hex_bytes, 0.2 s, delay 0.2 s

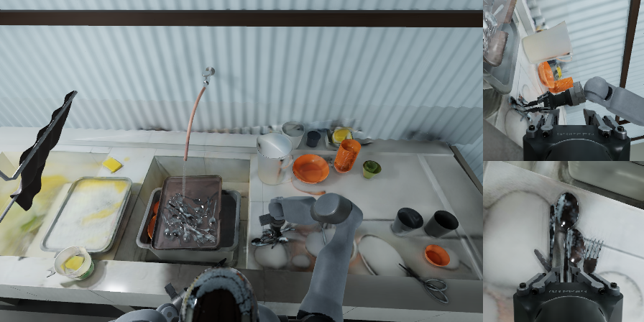R 146 1283 567, -1 100 -1, -25 1 97, 16. L -98 1089 378, 69 1 72, 19 -97 -17, 41. Camera 1296, -1 76 65, 100 2 0

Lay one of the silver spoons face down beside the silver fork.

7FE7FF7FB800800800FFF800800800800800800972
